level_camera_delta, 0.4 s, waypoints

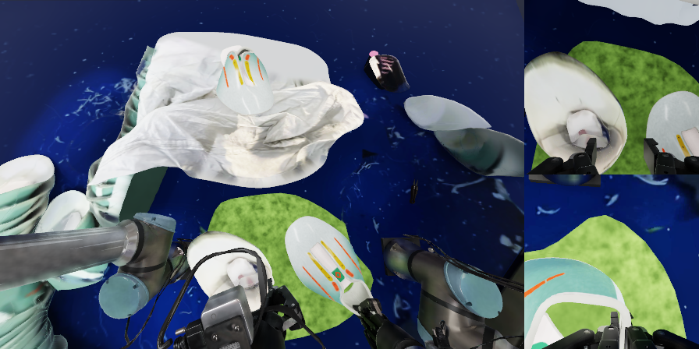R 287 487 -326, 1 99 -12, 0 -12 -99, 7. L -8 321 -181, 0 100 0, 94 0 34, 54. Camera 663, 1 99 16, 100 -1 0

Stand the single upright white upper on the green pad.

R509504461498480501493 L500501500500500500501
